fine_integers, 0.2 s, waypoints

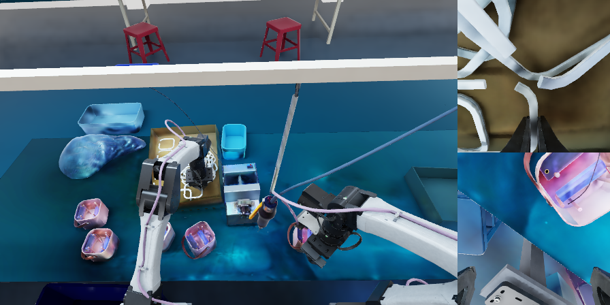R 151 -179 140, 0 -1 -100, 65 -76 0, 89. L 445 205 32, -2 0 -100, 9 -100 0, 5. Camera -124 65 854, 68 3 -73, 0 -100 -3
15094,-17866,14039,29370,10920,-122,8881,44516,20513,3222,31351,1393,-319,486

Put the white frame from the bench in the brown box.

15120,-17849,14065,29403,10854,-74,8960,44622,20573,3230,31348,1491,-105,100
